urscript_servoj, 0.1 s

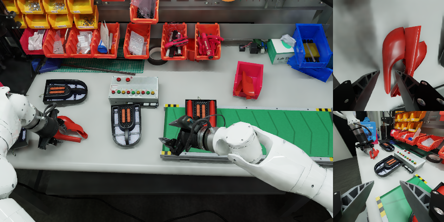R joints -8 -27 7 -119 84 32 2, 464 6 135, 46 72 -52, 84 -54 -1, 60. L joints -32 -49 75 -54 128 30 57, 529 401 18, 18 -22 -96, 95 -22 23, 34. Camera -9 -12 965, 56 2 -83, -2 -100 -4
servoj([-0.1334, -0.4686, 0.1214, -2.0763, 1.4701, 0.5607, 0.0409]) # right
rq_move(67) # right
servoj([-0.5566, -0.8522, 1.3039, -0.9427, 2.2412, 0.5288, 0.9918]) # left
rq_move(148) # left

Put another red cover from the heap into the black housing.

servoj([-0.5544, -0.8548, 1.3021, -0.9402, 2.2429, 0.5275, 0.9915]) # left
rq_move(155) # left
